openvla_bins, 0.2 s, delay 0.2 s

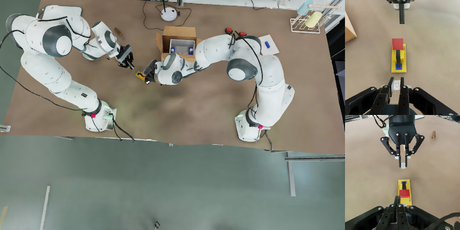R -184 -272 1218, -60 -19 78, 55 -80 23, 0. L -297 -350 1268, 39 48 79, -57 80 -20, 17. Camera 1201, 1 -26 -97

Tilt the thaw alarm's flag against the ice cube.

128 128 128 128 128 128 0 128 128 128 128 128 129 0
